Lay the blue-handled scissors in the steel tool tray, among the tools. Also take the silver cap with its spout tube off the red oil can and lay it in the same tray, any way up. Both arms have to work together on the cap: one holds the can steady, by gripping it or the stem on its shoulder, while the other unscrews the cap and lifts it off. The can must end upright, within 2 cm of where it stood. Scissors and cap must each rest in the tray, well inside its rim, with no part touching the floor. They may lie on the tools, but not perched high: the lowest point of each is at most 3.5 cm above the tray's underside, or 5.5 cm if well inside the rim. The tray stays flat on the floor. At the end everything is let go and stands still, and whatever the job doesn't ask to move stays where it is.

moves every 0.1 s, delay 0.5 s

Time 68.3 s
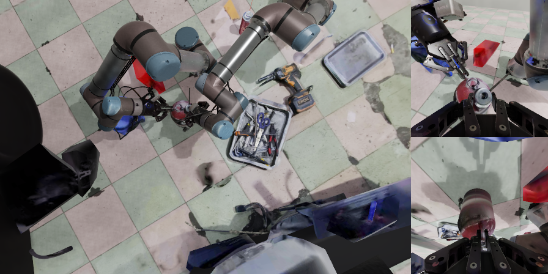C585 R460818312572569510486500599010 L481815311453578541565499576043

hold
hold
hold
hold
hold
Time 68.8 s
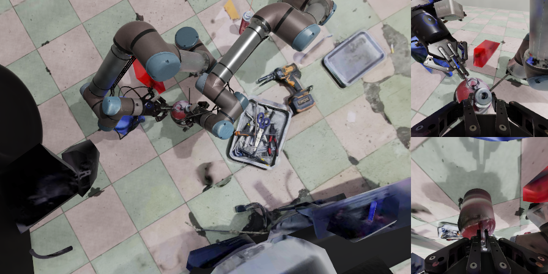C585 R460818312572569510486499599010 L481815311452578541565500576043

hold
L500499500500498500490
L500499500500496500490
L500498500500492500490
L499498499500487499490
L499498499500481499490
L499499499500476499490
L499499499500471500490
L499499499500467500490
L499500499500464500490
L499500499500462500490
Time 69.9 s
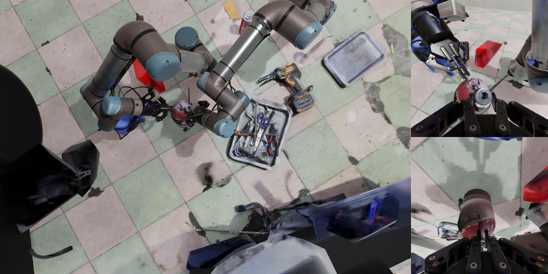C585 R460818312572569510486500599010 L481814311448578536557500582043

L500500499500461500490
L500500499500461500490
L500500499500461500490
L500500499500461501490
L500500499500461501490
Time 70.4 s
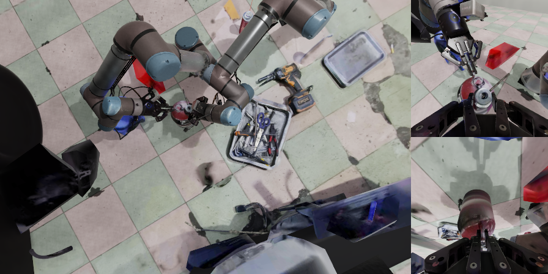C585 R460818312572569510486500599010 L481814310441578519531500595043

L500500499500460501490
L500501499500462500490
L500501499500464500490
L500501499500468500490
L500501499500473500490
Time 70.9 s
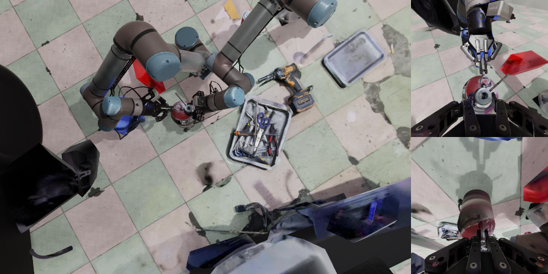C585 R460818312572569510486500599010 L481814310438578492487500599043

L500501499500479500490
L500502499500484500490
L500502499500489500490
L500503500500493500490
L500503500500496500490
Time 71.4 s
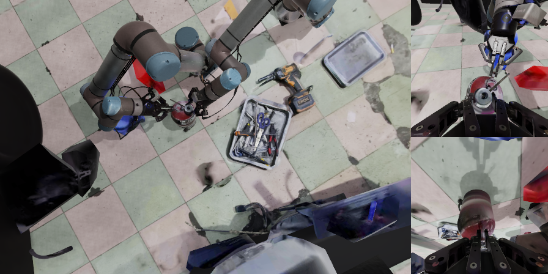C585 R460818312572569510486500599010 L481814310445578471454500589043

L500503500
L500503500
L500503500
L500503500
L500502500
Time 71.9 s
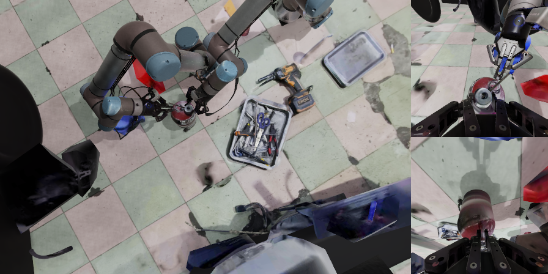C585 R460818312572569510486500599010 L481813310448578465445500583043

L500502500
hold
hold
hold
hold
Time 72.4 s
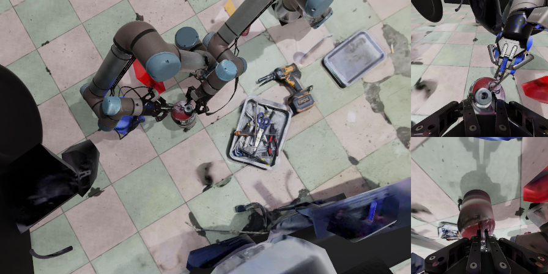C585 R460818312572569510486500599010 L481814310448578464444500583043

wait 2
L500499500
L500498500
L500495500
L500492500
L501486500
L502480500
L505472502
L509467503
L514464505
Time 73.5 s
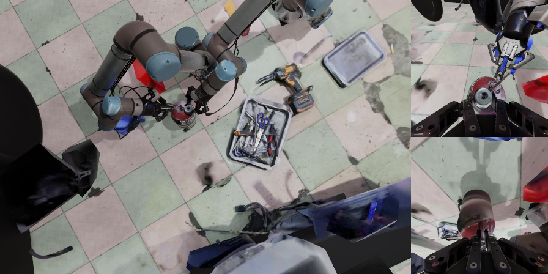C585 R460818312572569510486500599010 L481814310449578465444500583043

L518464505
L517468505
L516474505
L512482504
L508488502
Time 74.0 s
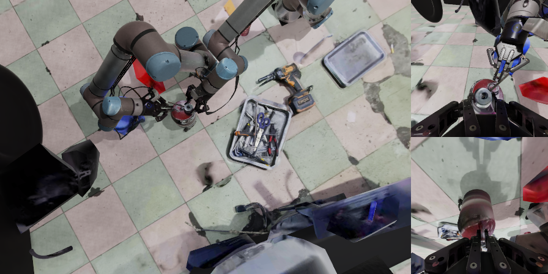C585 R460818312572569510486499599010 L482808311448578465444500583043

L505493501
L503496500
L502497500
L502498500
L502498499
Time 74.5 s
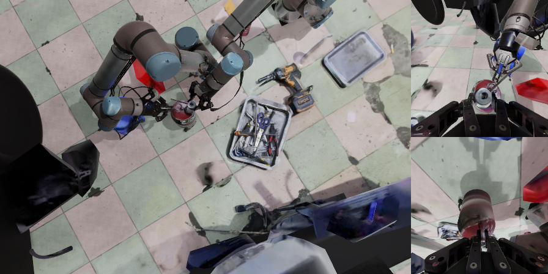C585 R460818312572569510486499599010 L486800312448578465444500583043

L502499499
hold
hold
hold
hold
hold
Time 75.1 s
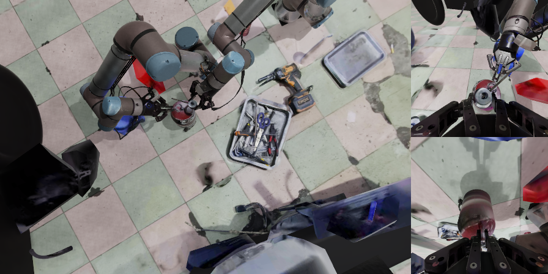C585 R460818312572569510486499599010 L486799312448578465444500583043

R500500500500500500529 L505501500501500500490
R500500500500500500529 L511502500501501500490
R500500500500500500529 L528506500502502501490
R500499500500500500529 L542509500503504501490
R496495499500500500524 L563514500505505502490
R493492499500500500507 L579518499506507502490
R485482498 L591524498507507502490
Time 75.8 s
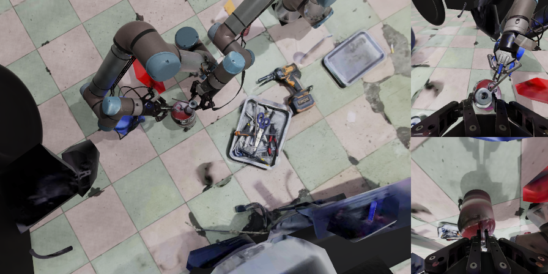C585 R460818312572569510486500599010 L487799312448578465444500583043

R479475497 L598527496507508502490
R472463497 L600531495507508502490
R467454496 L601535493507508502490
R468451496 L601538492507508502490
R470450497 L601541490507507501490
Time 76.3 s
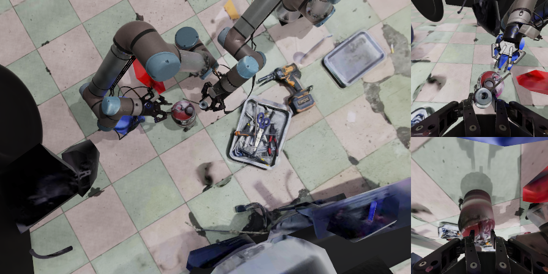C585 R459817312572569510486500599039 L504803312446579471448496585043

R476458498 L600543489506507501490
R482465498 L600547488507507500490
R489476499 L599547487507507501490
R493485500 L599548487507507501490
R497492500 L599547487507507501490
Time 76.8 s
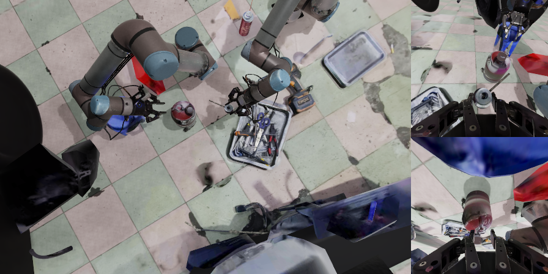C585 R450804311572569510486500599039 L537814309442580482456488589043

R498495500 L599545487507507501490
R499497500 L595545489506507501490
L590545490506506501490
L575546492505505501490
L561548494504504501490
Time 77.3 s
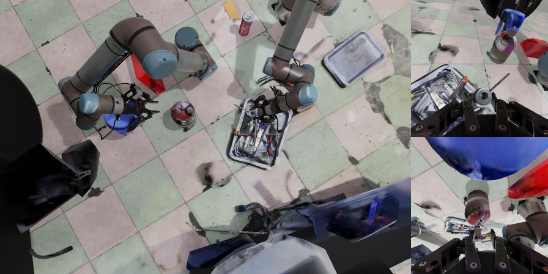C585 R446797310572569510486500599039 L564827306441580491462483591043

L542546496503503501490
L526544497502502500490
L514537498
L507530499
L503521499
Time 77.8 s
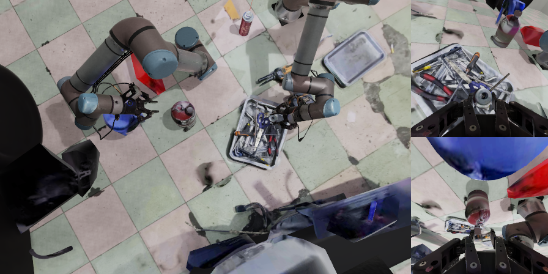C585 R446797310572569510486500599039 L592841303440580499468477592043

L502515500
L501510500501500500514
L501507500500500500512
L500505500500500500512
L500503500500500500512
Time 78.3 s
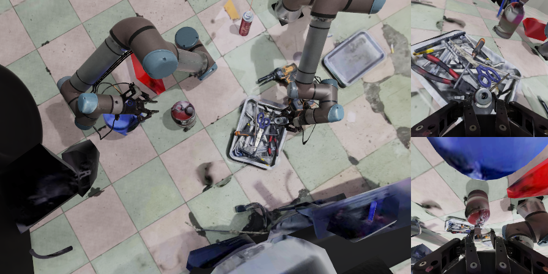C585 R446796310572569510486500599039 L597851302440580501469476592043

L500503501500500500512
L500502501
L500502501
hold
hold
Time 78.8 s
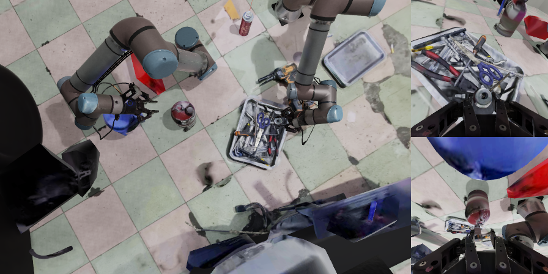C585 R446797310572569510486500599039 L597853302440580501469476592055

hold
hold
hold
hold
hold
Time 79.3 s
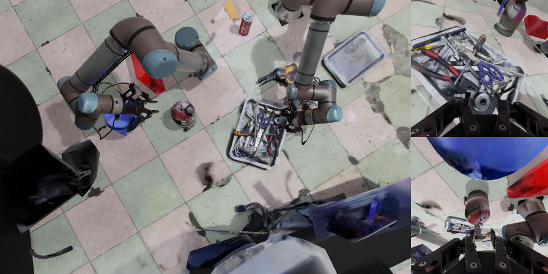C585 R446797310572569510486500599039 L597853302440580501469476592055

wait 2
L501494499
L501489499
L503474499
L505459499
L508442499
L510429499
L511426499
L511426499
L509439500
L507451500
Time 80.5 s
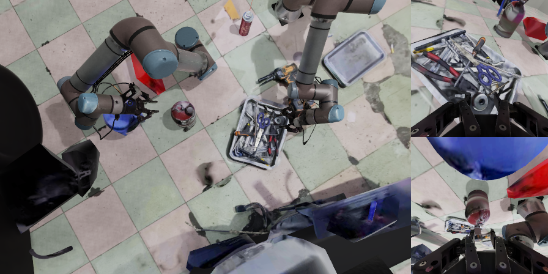C585 R446797310572569510486500599039 L598847302440580502469475592055

L505467500
L503479500
L502488500
L501493500
L500496499
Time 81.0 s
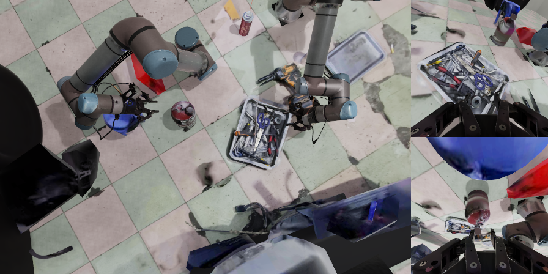C585 R446797310572569510486500599039 L601827302440580502469475592055

L500498499
hold
hold
hold
hold
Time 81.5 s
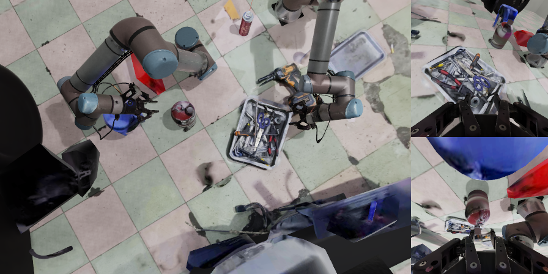C585 R446797310572569510486500599039 L602822302440580501469476592055

hold
L500502500
L500502501
L500502501
L500502501
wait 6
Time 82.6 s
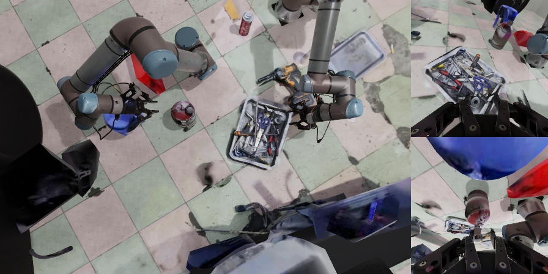C585 R446797310572569510486500599039 L602822302440580501469476592055

hold
hold
hold
hold
hold
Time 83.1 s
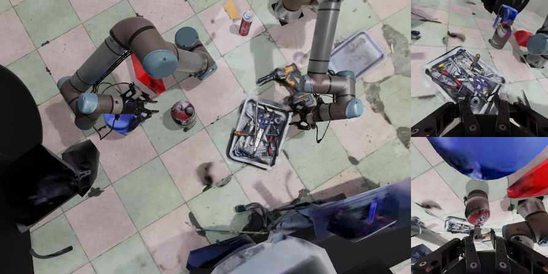C585 R446797310572569510486500599039 L602823302440580501469476592055

hold
hold
hold
hold
hold
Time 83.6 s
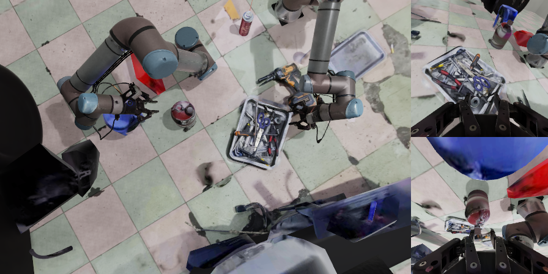C585 R446797310572569510486500599039 L602823302440580501469476592055

done
